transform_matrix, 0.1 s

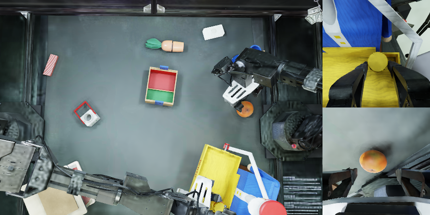R 97 -309 62, -38 -33 -86, 66 -75 0, 64. L -207 -172 158, -23 -71 -67, -95 30 1, 32. Camera -7 3 835, 11 -4 -99, -1 -100 4
right matrix: 0.651 0.656 -0.381 0.097 0.569 -0.755 -0.326 -0.309 -0.502 -0.004 -0.865 0.062; gripper: 0.064
left matrix: -0.194 -0.953 -0.231 -0.207 -0.637 0.301 -0.710 -0.172 0.746 0.010 -0.666 0.158; gripper: 0.032

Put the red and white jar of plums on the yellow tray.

right matrix: 0.651 0.656 -0.381 0.097 0.569 -0.755 -0.326 -0.309 -0.502 -0.005 -0.865 0.062; gripper: 0.065
left matrix: -0.191 -0.955 -0.227 -0.207 -0.654 0.296 -0.696 -0.170 0.732 0.015 -0.681 0.143; gripper: 0.021
